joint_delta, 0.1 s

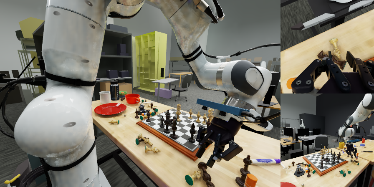R joints -18 14 -11 -123 -5 100 0, 325 -214 67, -59 17 -79, 42 90 -13, 41. Camera -39 -310 370, 64 73 -25, 75 -66 0

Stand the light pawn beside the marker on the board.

R500501500488503513503499
